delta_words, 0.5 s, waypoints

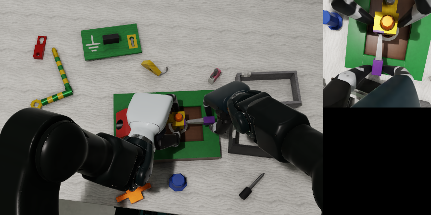R 109 928 294, -20 97 -17, -18 13 97, 15, tips -7 75 198, 0 109 196, -12 80 139, -35 88 135, -57 99 133. L 34 916 295, 51 86 2, 0 -3 100, 32, tips -16 80 183, -7 165 173, 5 111 123, 28 117 119, 51 127 115. Camera 1006, 0 94 33, 100 0 0

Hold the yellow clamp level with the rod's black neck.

R left 16 near 1 tipaway 0 close 15t500500500i500500500 L right 0 close 32t500500500
